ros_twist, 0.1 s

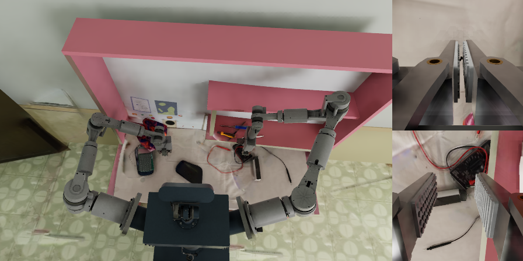R 367 -277 239, 12 -2 -99, 99 -11 12, 34. L 404 171 42, 1 0 -100, -11 99 0, 3. Camera -163 -26 1438, 47 1 -89, 3 -100 0

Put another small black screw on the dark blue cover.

right_twist: {linear: {x: 0.000, y: 0.000, z: 0.000}, angular: {x: 0.00, y: 0.00, z: 0.00}}
right_gripper: {position: 0.036}
left_twist: {linear: {x: -0.152, y: -0.227, z: -0.005}, angular: {x: -0.03, y: 0.03, z: 0.51}}
left_gripper: {position: 0.000}
